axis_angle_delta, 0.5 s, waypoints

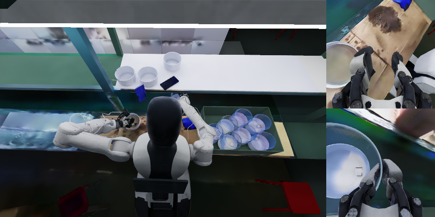R 642 -202 192, 82 -15 -56, 15 -88 45, 3. L 284 253 256, 37 -74 -56, -75 -59 29, 33. Camera -184 -25 1356, 49 3 -87, 3 -100 -1

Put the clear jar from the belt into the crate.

right position: -2.8 -0.9 1.9; rotation: 0.21 -0.81 0.54 2.7; gripper: 0.0
left position: 0.0 0.0 0.0; gripper: 3.4
